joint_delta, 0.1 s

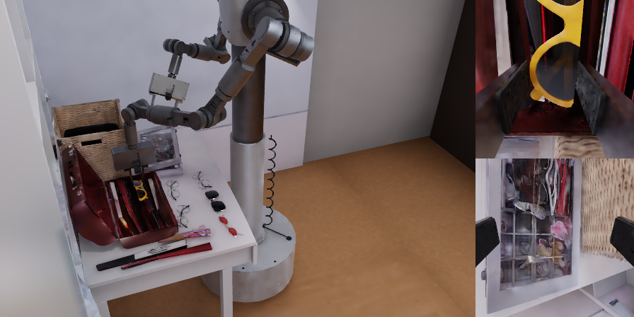R joints 101 -73 -107 -110 31 84 -66, 352 -202 206, 40 35 -85, 91 -5 41, 94. L joints -118 -107 140 -49 -12 80 -145, 507 117 85, 0 1 -100, 100 9 0, 37. Torso joints 428. Base. Camera 551 1779 1303, -23 -79 -56, -96 27 0

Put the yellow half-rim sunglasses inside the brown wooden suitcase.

L499495500530500475504487 B500500500
